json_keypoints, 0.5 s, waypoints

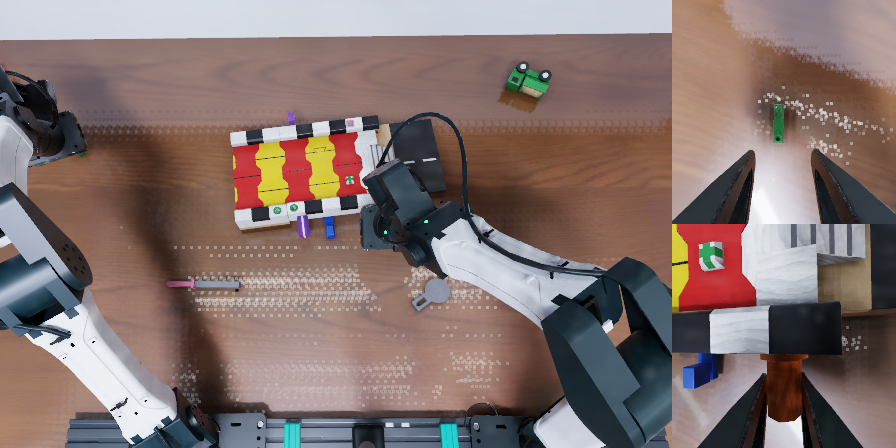R 340 -23 39, 41 24 -88, 11 -97 -21, 23. L 492 531 65, 47 18 -87, 34 -94 -1, 41. Camera 54 30 794, 35 2 -93, 0 -100 -2
{"right": {"points": [291.8, -51.8, 145.2, 338.0, -2.2, 44.0, 342.9, -43.7, 34.9]}, "left": {"points": [435.8, 510.2, 169.4, 502.2, 502.6, 65.1, 481.0, 560.3, 65.6]}}

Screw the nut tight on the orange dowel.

{"right": {"points": [291.4, -52.1, 145.0, 338.2, -5.7, 43.2, 342.2, -39.4, 35.6]}, "left": {"points": [435.5, 510.0, 169.2, 502.2, 502.5, 65.1, 481.0, 560.4, 65.6]}}
